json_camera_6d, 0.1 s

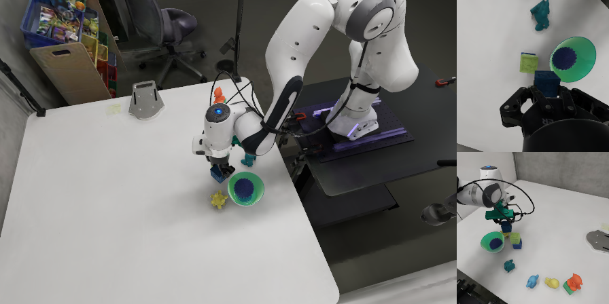R -34 77 993, -1 55 84, 72 59 -37, 48. Camera 1040, 0 -54 -84
{"arm": {"position": [-0.034, 0.077, 0.993], "rotation": [0.697, -0.595, 0.400, 0.717, 0.589, -0.373], "gripper": 0.048}}

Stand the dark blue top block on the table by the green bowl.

{"arm": {"position": [-0.023, 0.101, 0.967], "rotation": [0.686, -0.611, 0.394, 0.727, 0.580, -0.367], "gripper": 0.008}}
